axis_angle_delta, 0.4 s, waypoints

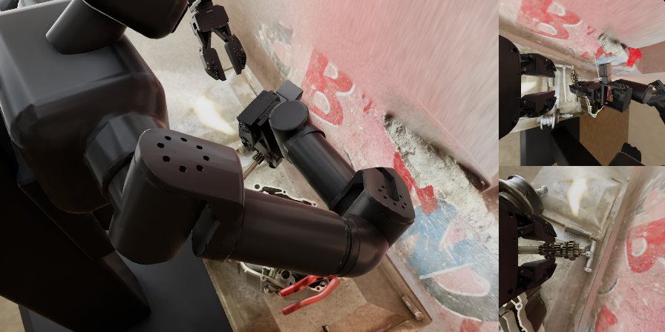R 320 36 92, 18 19 -96, 30 -95 -13, 40. L 331 208 243, 0 -70 -71, -100 0 0, 34. Camera -20 -440 905, 30 47 -83, 84 -54 0

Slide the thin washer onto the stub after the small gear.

right position: -0.7 -2.4 -2.1; rotation: -0.30 0.38 -0.87 16.1; gripper: 0.0
left position: 0.0 0.0 0.0; gripper: 3.4
